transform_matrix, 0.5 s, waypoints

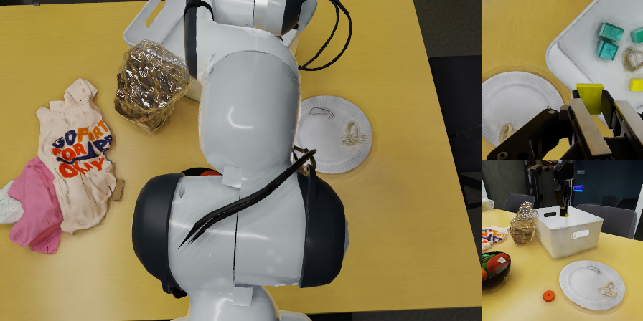R 573 -132 222, 1 -1 -100, 98 17 1, 26. Camera -2 -5 1014, 40 -5 -92, -14 -99 0
matrix: -0.174 0.985 0.012 0.573 0.985 0.175 -0.006 -0.132 -0.008 0.011 -1.000 0.222; gripper: 0.026

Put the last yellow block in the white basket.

matrix: -0.373 0.922 -0.101 0.685 0.910 0.385 0.152 -0.027 0.179 -0.035 -0.983 0.160; gripper: 0.000
